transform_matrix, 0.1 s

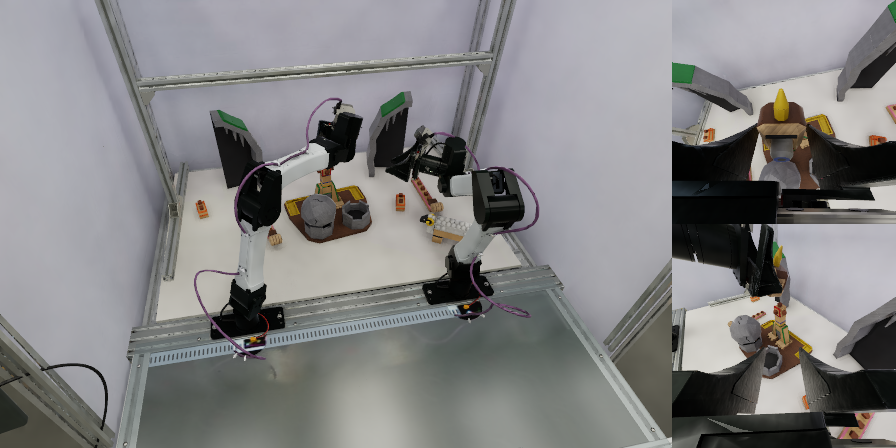R 340 -181 236, 54 84 4, 84 -54 1, 49. L 426 1 273, 96 3 -28, -4 -97 -23, 72. Camera -687 178 999, 72 -13 -69, -18 -98 0
right matrix: -0.028 0.838 0.544 0.340 -0.028 -0.545 0.838 -0.181 0.999 0.008 0.039 0.236; gripper: 0.049
left matrix: 0.280 -0.039 0.959 0.426 -0.233 -0.972 0.028 0.001 0.931 -0.231 -0.281 0.273; gripper: 0.072

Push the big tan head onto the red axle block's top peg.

right matrix: -0.028 0.839 0.544 0.340 -0.028 -0.545 0.838 -0.180 0.999 0.008 0.039 0.236; gripper: 0.050
left matrix: 0.103 0.113 0.988 0.439 -0.047 -0.992 0.118 0.009 0.994 -0.058 -0.097 0.290; gripper: 0.031
